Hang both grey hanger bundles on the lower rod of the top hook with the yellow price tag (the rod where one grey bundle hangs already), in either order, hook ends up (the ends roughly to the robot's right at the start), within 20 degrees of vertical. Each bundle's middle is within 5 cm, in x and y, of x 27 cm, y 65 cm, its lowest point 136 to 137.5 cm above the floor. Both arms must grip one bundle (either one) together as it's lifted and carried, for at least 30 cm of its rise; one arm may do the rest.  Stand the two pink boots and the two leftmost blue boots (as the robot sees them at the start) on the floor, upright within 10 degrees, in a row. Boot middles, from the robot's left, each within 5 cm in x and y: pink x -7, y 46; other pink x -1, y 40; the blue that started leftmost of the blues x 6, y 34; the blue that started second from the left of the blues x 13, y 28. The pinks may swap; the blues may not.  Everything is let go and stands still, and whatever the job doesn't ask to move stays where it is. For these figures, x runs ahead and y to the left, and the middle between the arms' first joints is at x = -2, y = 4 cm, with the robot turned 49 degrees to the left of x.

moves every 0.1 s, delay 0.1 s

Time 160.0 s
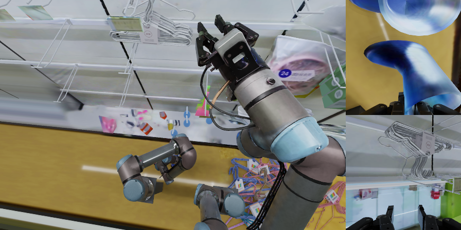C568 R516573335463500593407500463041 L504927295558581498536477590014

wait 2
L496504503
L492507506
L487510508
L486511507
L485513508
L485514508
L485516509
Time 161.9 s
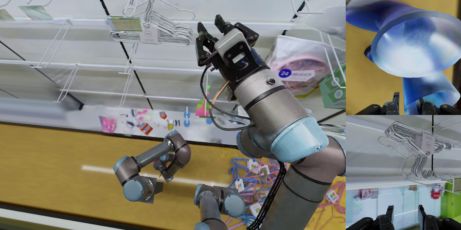C568 R516573335463500593407500463041 L498937300558581498536476590029

hold
hold
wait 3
L500489500
L500478500
L496458505498501504500
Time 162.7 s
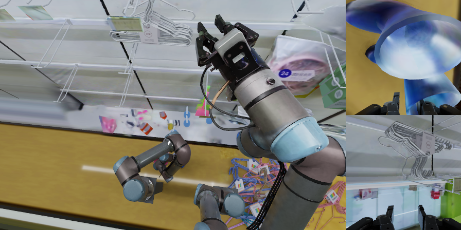C568 R516573335463500593407500463041 L497936300558581498536476590028

L494442510497501507500
L487432515495503512500
L482426519493503516500
L478424522492504519500
L476422524492504520500
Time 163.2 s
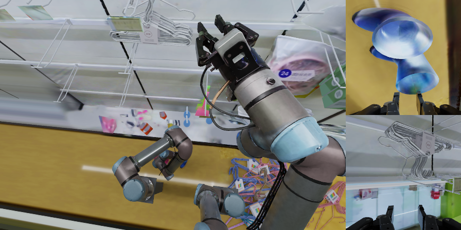C568 R516573335463500593407500463041 L494918304549587493540484590028

L474422525492505521500
L473421525492505521500
L473421525491505521505
L472421524491505521505
L472421524491505521506
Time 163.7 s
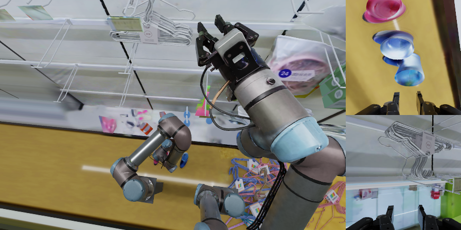C568 R516573335463500593407500463041 L487895312529594484546502589028

L472421524491505521506
L476431521492504519500
L479440518493504516500
L485457513496503511500
L490472508497502507500
